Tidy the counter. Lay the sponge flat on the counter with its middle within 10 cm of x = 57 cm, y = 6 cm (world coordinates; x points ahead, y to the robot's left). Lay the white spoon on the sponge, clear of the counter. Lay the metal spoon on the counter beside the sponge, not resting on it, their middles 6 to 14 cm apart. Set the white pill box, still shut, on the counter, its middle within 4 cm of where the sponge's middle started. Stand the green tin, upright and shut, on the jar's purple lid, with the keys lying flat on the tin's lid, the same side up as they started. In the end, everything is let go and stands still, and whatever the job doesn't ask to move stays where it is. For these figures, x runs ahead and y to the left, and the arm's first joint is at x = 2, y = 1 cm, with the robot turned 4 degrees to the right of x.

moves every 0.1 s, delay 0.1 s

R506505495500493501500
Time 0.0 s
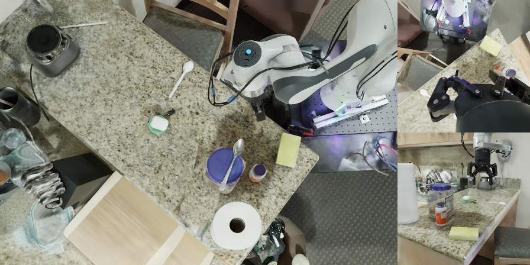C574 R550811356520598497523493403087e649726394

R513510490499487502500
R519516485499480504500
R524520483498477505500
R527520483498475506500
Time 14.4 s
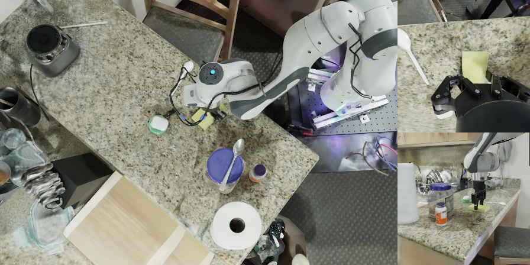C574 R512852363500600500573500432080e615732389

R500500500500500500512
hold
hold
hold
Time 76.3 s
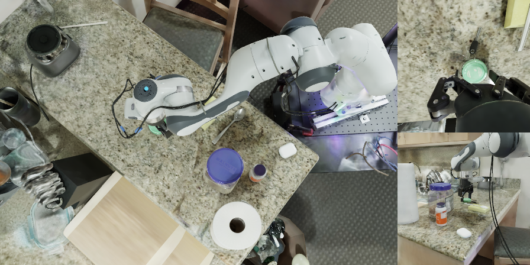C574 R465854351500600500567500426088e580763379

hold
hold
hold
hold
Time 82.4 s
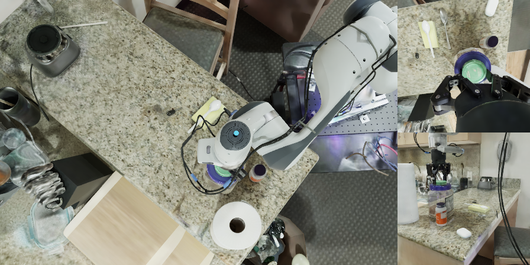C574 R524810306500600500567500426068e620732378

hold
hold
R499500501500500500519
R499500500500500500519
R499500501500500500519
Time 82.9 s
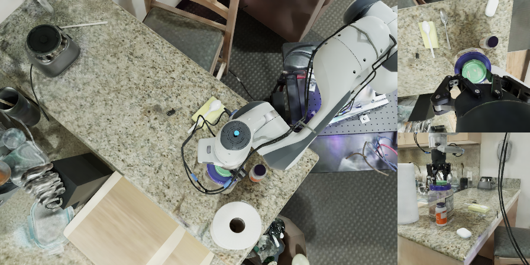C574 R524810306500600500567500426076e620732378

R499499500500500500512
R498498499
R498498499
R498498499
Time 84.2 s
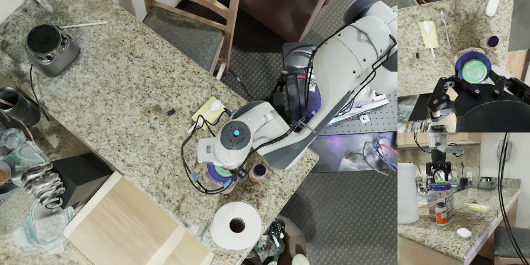C574 R524810306500600500567500426088e620732378

hold
R498490503500501499500
R496479506500502499500
R488476517501504499460
R482477527501504499460
R478482533501505499460
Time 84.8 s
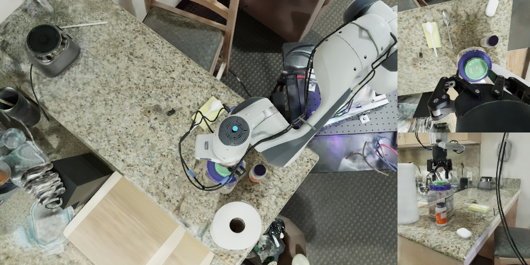C574 R520804309499600499565500424074e619732379

R475490538501504498462
R474496539501503498471
R473500538501502498481
R481502526500500498491
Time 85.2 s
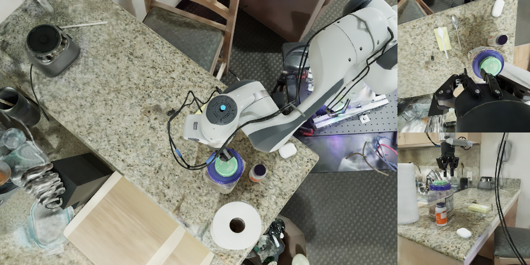C574 R511801323498600500559501419035e617732381

R481507524500500498500
R480510525500500498500
R475513529500501498500
R480511522
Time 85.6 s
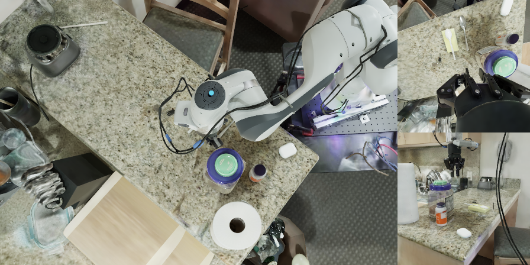C574 R506803331499600501556501417035e615733382

R478516522499500498500
R477520522499501499500
R474524524499501499500
R478520517
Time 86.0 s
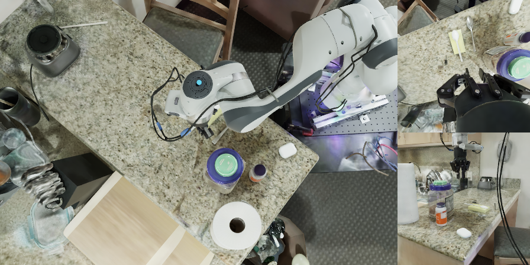C574 R500808340500600502553501415035e611735383

R478524517498500500500
R478527516498501500500
R476531519498501500500
R482526514
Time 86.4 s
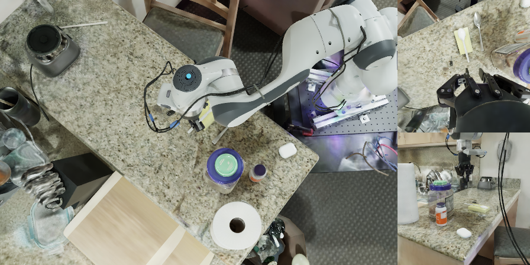C574 R494815347500600502550502413035e607737383

R482529515497501500500
R481531515497501500500
R480535518497502500500
R485529512497501500500
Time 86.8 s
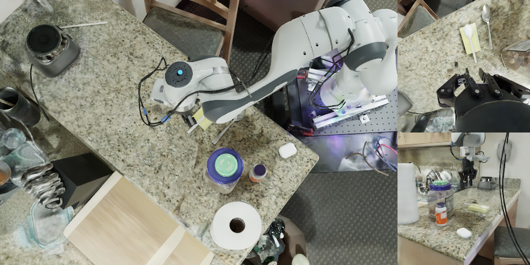C574 R489822353500600503547503412035e604739383

R485531513497501500500
R485532513496501500500
R484533514496501500500
R487527511496501500500
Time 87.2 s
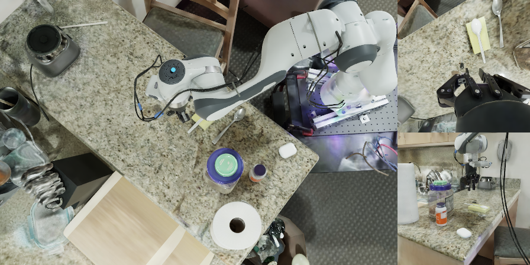C574 R484830358500600503544503410035e600741384

R489525509496500500500
R490522506496499500500
R491519504497499500500
R492517503497499500500
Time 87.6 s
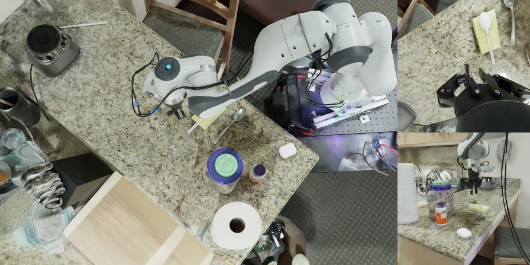C574 R482837363501600503542502409035e596743384

R492515502497499500500
R493511500496498500500
R493510499496498501500
R493510498496498501500
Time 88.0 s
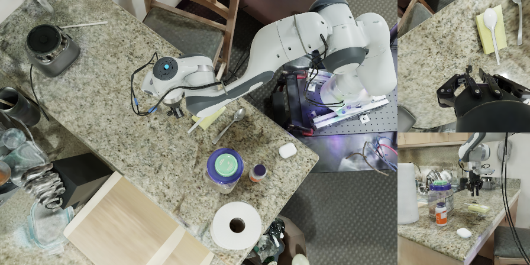C574 R480840365500600503542502409035e595745384

R494511498497498500500
R495513498497498500500
R495512498497498500500
R495509498497498500500
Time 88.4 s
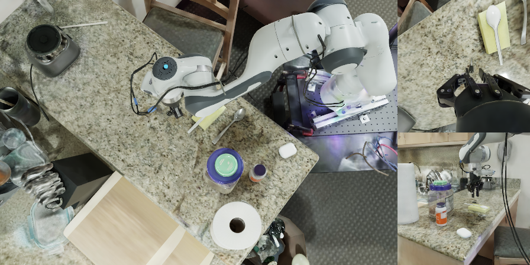C574 R480842365501600503542502409035e594745384

R496506497497498500500
R496504496497498501500
R496503496497498501500
R496503496497498501500
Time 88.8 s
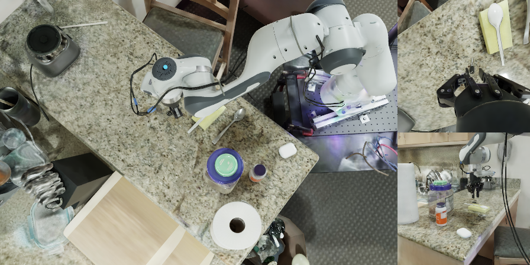C574 R479843365500600502543502410035e593746384

R497503497497499500500
R498503498
R499502498
hold
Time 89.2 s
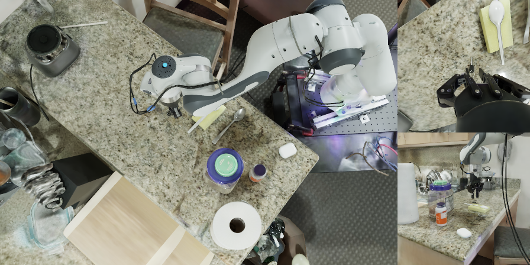C574 R479844365500600500543500410035e593746384

hold
hold
hold
hold
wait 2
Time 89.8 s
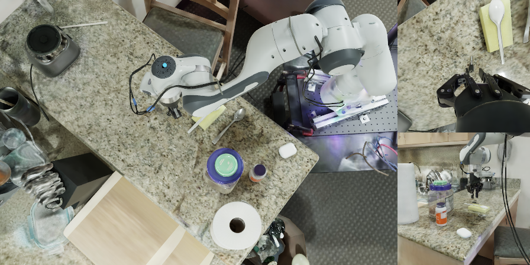C574 R479844364500600500543500410035e593747384

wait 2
R500506500
R499510500
R499510500
R498512500
R498511500
R499511499
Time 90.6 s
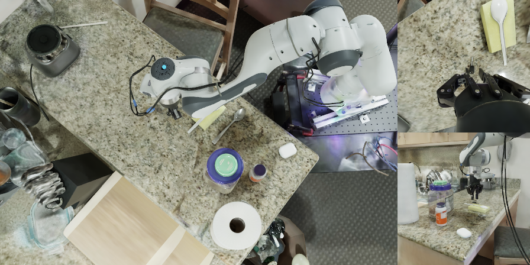C574 R478847364501600500543500410035e592748384

R499509499
R500509500
R500509500
R501509500
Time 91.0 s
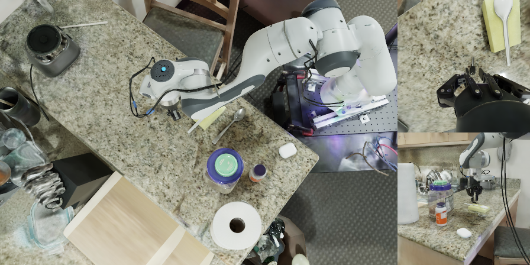C574 R478850364501600500543500410035e591749384

R501507500
R502504500
R502502500
R502501500
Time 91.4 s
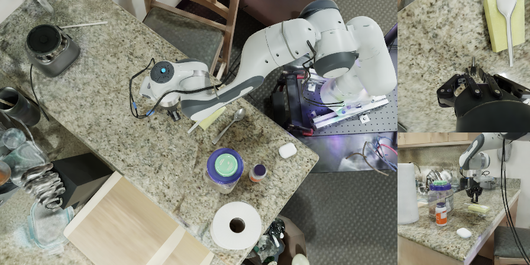C574 R478851364501600500543500410035e590749383

R502500500
R502500500
R503500500
R503501500
R504500500
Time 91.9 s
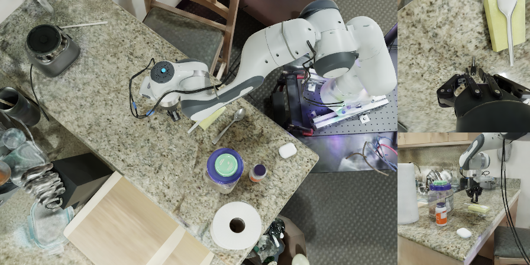C574 R477852364500600500543500410035e590749383

R503499500
R503498500
R503497500
R503497500
R502498500
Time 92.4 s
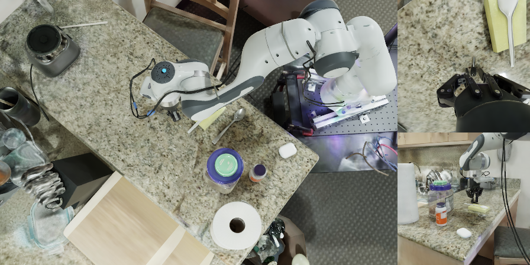C574 R478851364500600500543500410035e590749384

R501499499
hold
hold
hold
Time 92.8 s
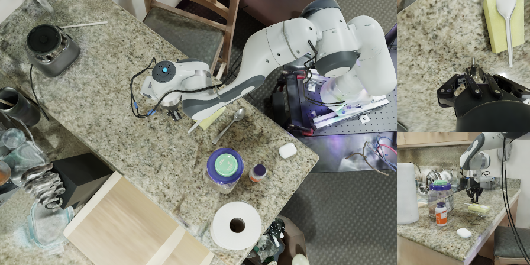C574 R478851364500600500543500410035e591748384

R500501499500501500465
R499500500500501500465
R499500500500501500468
R499500500500501500478
